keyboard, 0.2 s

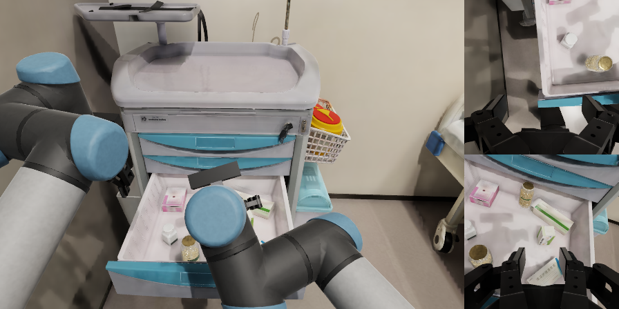R -3 464 461, 7 69 72, 96 -24 15, 40. L -279 427 480, 2 99 14, 99 0 -12, 85. Camera 1270, 0 56 83, 100 0 0

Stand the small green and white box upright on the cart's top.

R> d6 r7 w8 k5 e2 j4
